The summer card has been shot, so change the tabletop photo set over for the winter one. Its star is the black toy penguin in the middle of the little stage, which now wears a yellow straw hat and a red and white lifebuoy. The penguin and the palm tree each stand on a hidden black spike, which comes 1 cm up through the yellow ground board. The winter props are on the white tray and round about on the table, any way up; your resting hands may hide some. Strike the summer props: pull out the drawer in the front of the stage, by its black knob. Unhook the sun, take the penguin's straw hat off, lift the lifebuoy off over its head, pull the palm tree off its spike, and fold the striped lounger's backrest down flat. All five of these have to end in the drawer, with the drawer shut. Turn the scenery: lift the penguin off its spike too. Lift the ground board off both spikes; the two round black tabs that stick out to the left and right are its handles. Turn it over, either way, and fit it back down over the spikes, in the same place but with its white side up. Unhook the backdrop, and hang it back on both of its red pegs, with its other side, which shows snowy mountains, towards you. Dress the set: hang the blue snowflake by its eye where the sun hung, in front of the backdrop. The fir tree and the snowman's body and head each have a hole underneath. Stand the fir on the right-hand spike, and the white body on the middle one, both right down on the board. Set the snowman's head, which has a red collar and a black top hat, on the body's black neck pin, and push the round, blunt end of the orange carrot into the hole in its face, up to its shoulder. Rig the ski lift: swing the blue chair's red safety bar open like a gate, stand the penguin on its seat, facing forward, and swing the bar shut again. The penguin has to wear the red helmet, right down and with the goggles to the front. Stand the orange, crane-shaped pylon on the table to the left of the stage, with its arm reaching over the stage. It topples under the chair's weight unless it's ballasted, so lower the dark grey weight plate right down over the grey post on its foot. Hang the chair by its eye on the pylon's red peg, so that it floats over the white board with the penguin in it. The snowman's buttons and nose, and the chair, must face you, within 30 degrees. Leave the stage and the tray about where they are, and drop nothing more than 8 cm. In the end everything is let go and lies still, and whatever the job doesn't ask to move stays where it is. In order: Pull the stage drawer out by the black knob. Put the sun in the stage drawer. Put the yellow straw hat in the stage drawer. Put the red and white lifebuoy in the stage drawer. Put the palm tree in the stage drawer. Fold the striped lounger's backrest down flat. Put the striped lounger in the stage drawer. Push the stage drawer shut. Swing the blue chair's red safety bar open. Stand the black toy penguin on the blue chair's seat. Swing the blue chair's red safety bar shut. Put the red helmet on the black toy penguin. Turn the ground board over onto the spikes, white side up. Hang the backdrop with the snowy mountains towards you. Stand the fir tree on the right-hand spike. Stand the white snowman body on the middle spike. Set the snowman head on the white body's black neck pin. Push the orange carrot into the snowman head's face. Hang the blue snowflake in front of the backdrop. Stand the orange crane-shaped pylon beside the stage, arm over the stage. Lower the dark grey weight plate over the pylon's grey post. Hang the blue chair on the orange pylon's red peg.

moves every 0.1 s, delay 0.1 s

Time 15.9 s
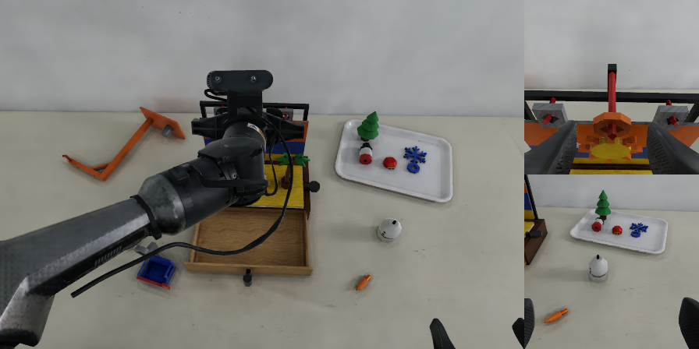C555 R571613274501535594600498499100 L497598355504549587600501495050

L500502504
L500502503
L500501502
hold
hold
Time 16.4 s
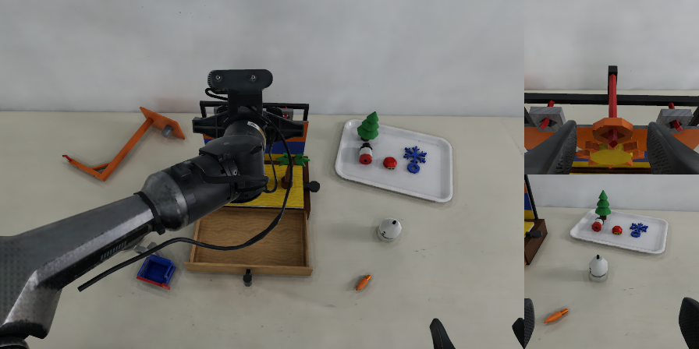C555 R571613274501535594600498499100 L497599357504549587600501495050

hold
L500501500499500499494
L500501500499500499494
L500501500499500499489
L500501499499500500489
L500500499500500500489
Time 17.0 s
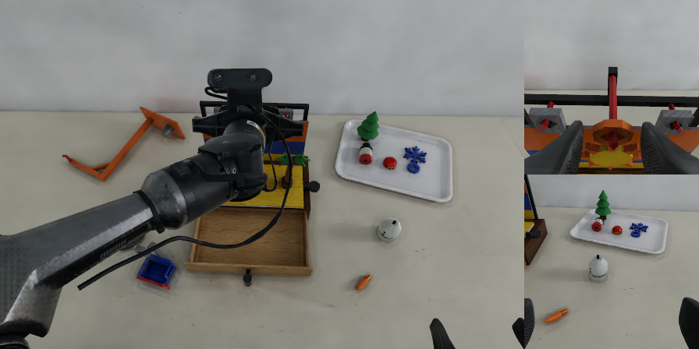C555 R571613274501535594600498499100 L497599357504549587600501495039

L500500500500500500489
L500500500500500500489
L500500500500500500489
L500500500500500500489
L500500500500500500494
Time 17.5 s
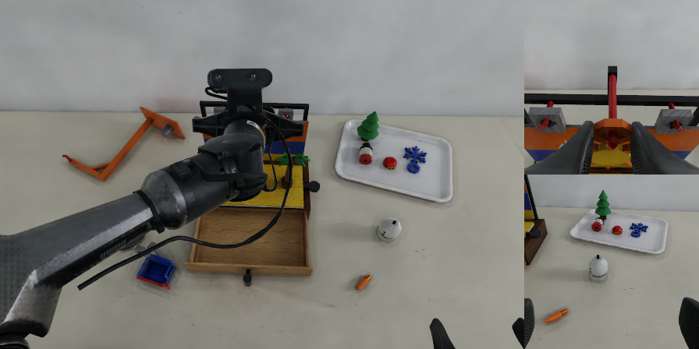C555 R571613274501535594600498499100 L497599357505549587600501494026

L500500500500500500494
L500500500500500500494
L500500500500500500505
hold
hold
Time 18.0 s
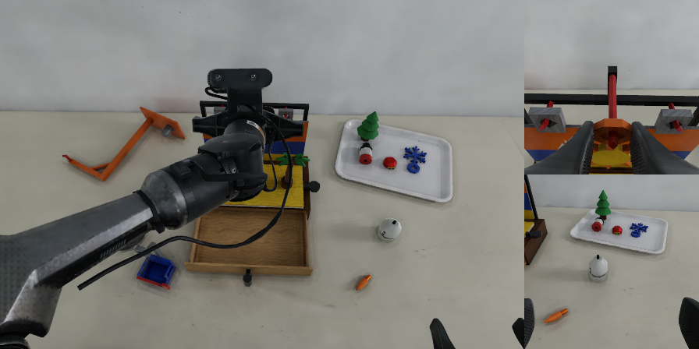C555 R571613274501535594600498499100 L497599357505549587600501494026

L500497499
L500495498
L500494497
L499493495
L498493496
L498493497
L499495497
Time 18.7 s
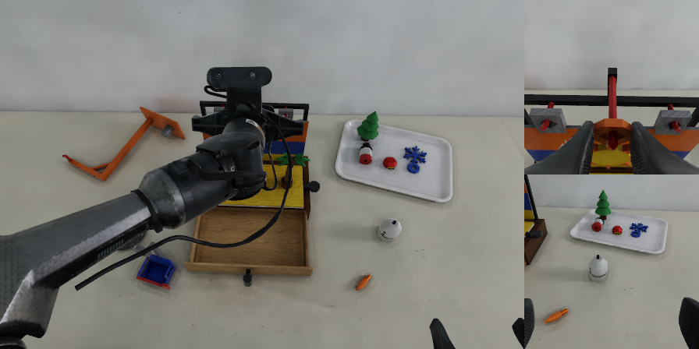C555 R571613274501535594600498499100 L497599357505549587600500494026

L499496497
L499496497
L499496497
L499497497
L499499498
L500501498
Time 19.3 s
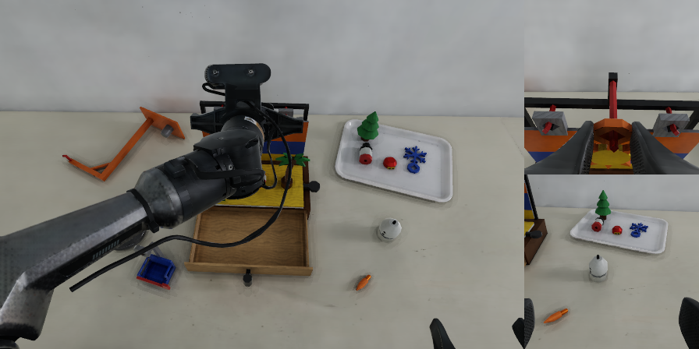C555 R571613274501535594600498499100 L497597356505549587600500494026

L500502499
hold
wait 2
L500501497
L501501493
L501500490
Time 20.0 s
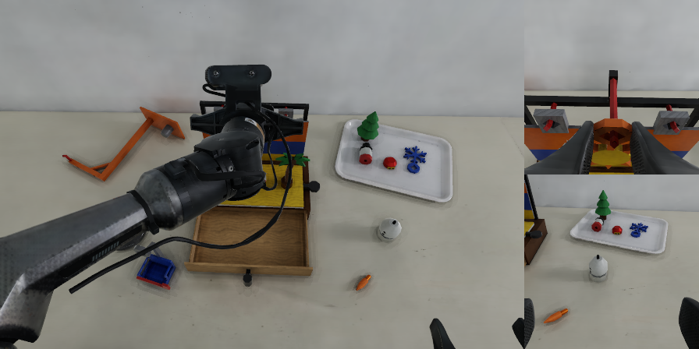C555 R571613274501535594600498499100 L497597356505549587600501494026

L501497488
L500496488
L499496488
L499498489500499498500
L500500489499498497500
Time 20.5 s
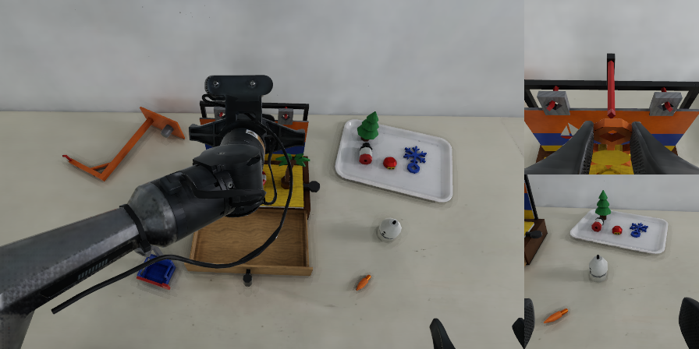C555 R571613274501535594600498499100 L497598350505550586600501494026

L501507489494495492500
L502514488490492487500
L503519487486490484500
L504520488485489482500
L505519489485489482500
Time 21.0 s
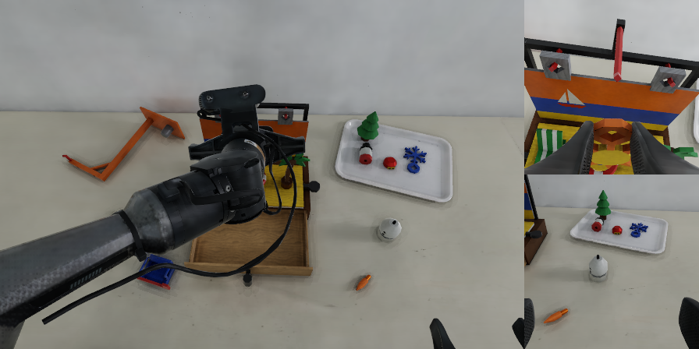C555 R571613274501535594600498499100 L497602345504558581600491501026

L506521490485489482500
L504522491485488482500
L504523492485488482500
L502523493485488482500
L503523493485488482500
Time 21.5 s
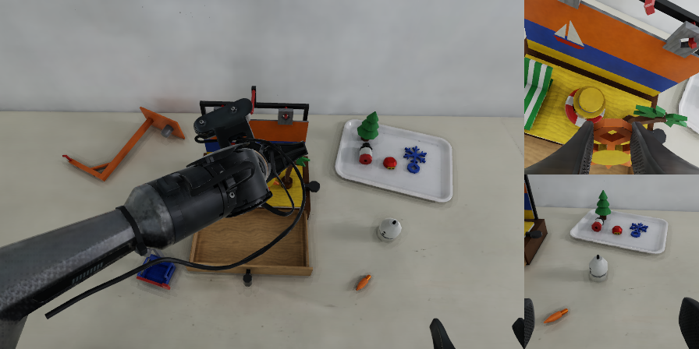C555 R571613274501535594600498499100 L499610338509574567594472519026

L504523493485488482500
L506524492484489481500
L506525492484489481500
L505525492485489481500
L505525492485489482500
